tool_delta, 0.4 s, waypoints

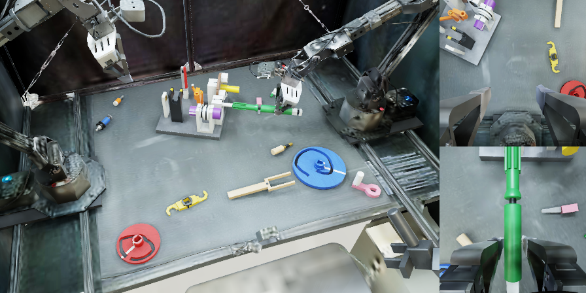R 177 771 854, -34 94 5, 14 0 99, 23. L -221 511 696, 37 92 10, 29 -1 -96, 50. Camera 864, 0 74 67, 100 0 0

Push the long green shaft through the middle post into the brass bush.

R508500503500500500477 L500500500500499499499
